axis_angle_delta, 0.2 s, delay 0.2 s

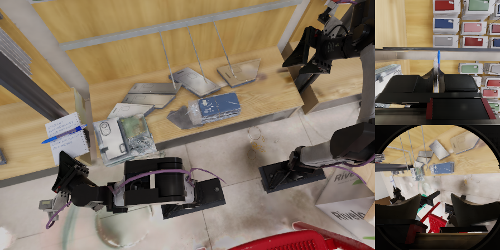R 276 -197 433, 52 46 -72, -7 -82 -57, 87. L 192 558 328, 73 68 -2, 1 3 100, 9. Camera -81 225 1076, 35 -8 -93, -23 -97 0

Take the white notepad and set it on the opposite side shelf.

right position: -0.1 1.2 0.5; rotation: 0.96 -0.27 -0.05 8.3
left position: 0.9 -6.4 3.2; rotation: 0.14 -0.03 -0.99 10.2; gripper: 0.0
